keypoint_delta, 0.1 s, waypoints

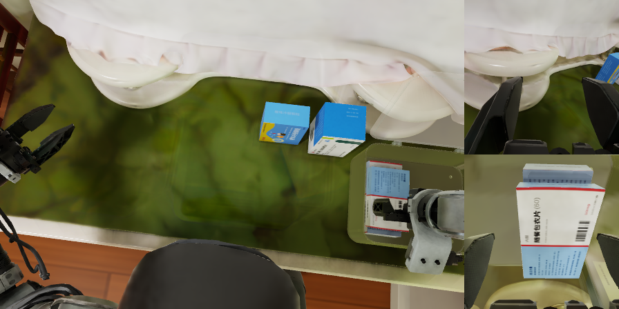R 288 626 53, 2 99 10, -99 1 13, 81. L -267 535 182, 70 10 70, 71 -21 -68, 50. Camera 702, 0 97 23, 100 0 0

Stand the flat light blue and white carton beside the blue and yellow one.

R499500499506499500497500501 L496499497503501499495503504
